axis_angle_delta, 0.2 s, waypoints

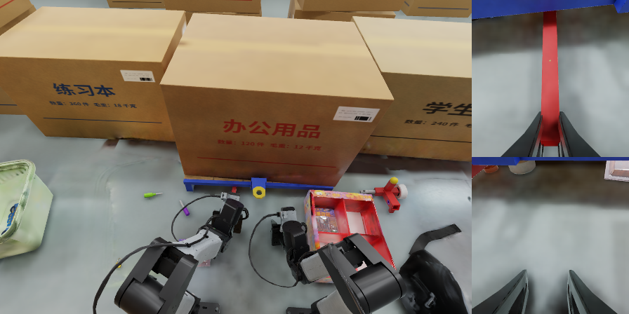R 305 -93 18, 81 18 -56, 18 -98 -6, 41. L 319 90 41, 69 -6 -72, -10 -99 -1, 16. Camera -57 55 863, 62 2 -79, 5 -100 1

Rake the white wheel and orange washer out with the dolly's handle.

right position: 0.0 0.0 0.0; rotation: 0.57 -0.78 0.26 0.1; gripper: 4.0
left position: 3.5 -0.7 0.6; rotation: -0.50 -0.83 -0.25 1.9; gripper: 0.0
